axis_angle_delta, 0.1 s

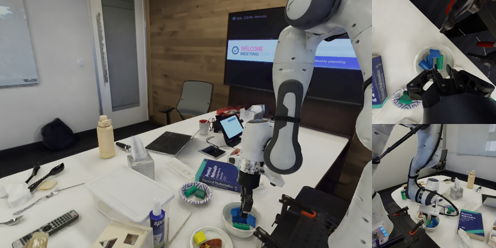R 322 -49 89, -6 12 -99, -52 84 13, 35. Camera 80 551 645, 63 -70 -34, -73 -68 3

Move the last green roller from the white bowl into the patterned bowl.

position: 0.0 0.2 -1.6; rotation: -0.01 0.00 1.00 1.7; gripper: 3.5
